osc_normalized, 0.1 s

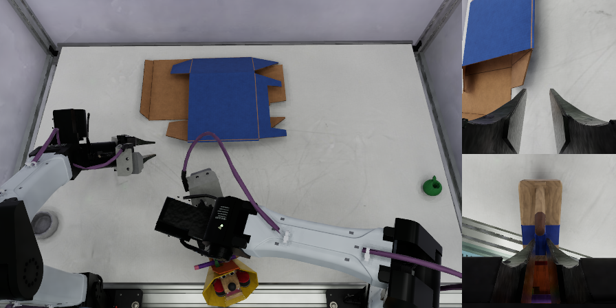R 126 40 124, 34 15 -93, 34 -94 -3, 12. L 342 198 110, 28 -88 -39, -84 -3 -53, 28. Camera -25 -3 869, 42 1 -91, 0 -100 -1

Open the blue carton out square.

[-0.008, -0.006, 0.000, -0.001, 0.002, -0.110, 1.00, 0.031, 0.010, -0.006, -0.006, -0.106, -0.022, 0.36]
